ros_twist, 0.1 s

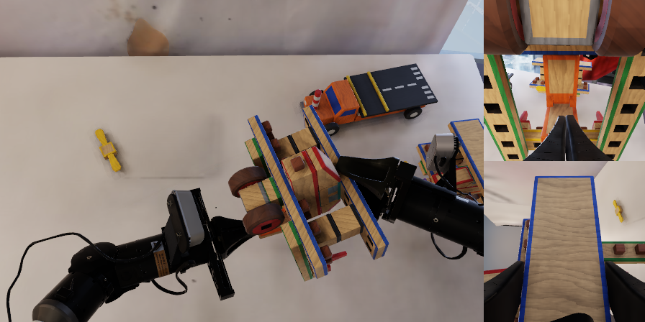R 265 -99 332, 49 86 -16, 4 -20 -98, 63. L 214 27 266, 32 -94 -13, -95 -32 2, 0. Camera 10 47 845, 48 0 -88, -1 -100 0

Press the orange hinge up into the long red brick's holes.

right_twist: {linear: {x: -0.003, y: 0.004, z: 0.020}, angular: {x: 0.05, y: 0.00, z: 0.02}}
right_gripper: {position: 0.023}
left_twist: {linear: {x: 0.000, y: 0.002, z: -0.026}, angular: {x: 0.06, y: 0.01, z: 0.00}}
left_gripper: {position: 0.000}
